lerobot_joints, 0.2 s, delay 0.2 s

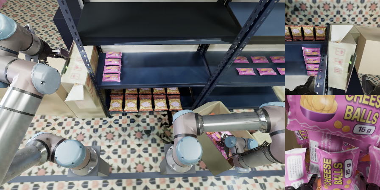R joints -4 -18 108 -166 -70 -123, 195 -733 213, 37 19 -91, -46 89 0, 75. L joints 72 -127 112 -103 -81 -16, 374 336 993, 50 1 -87, -3 100 -1, 88. Camera -147 -35 1507, 53 -3 -85, -3 -100 2
{"right_j1.pos": -3.8, "right_j2.pos": -18.3, "right_j3.pos": 107.8, "right_j4.pos": -166.3, "right_j5.pos": -69.9, "right_j6.pos": -123.1, "right_grip.pos": 86, "left_j1.pos": 72.2, "left_j2.pos": -126.9, "left_j3.pos": 112.0, "left_j4.pos": -103.1, "left_j5.pos": -80.6, "left_j6.pos": -16.3, "left_grip.pos": 100}

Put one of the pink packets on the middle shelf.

{"right_j1.pos": -3.8, "right_j2.pos": -17.5, "right_j3.pos": 107.2, "right_j4.pos": -166.5, "right_j5.pos": -70.0, "right_j6.pos": -123.1, "right_grip.pos": 86, "left_j1.pos": 72.2, "left_j2.pos": -126.9, "left_j3.pos": 112.0, "left_j4.pos": -103.1, "left_j5.pos": -80.6, "left_j6.pos": -16.3, "left_grip.pos": 100}
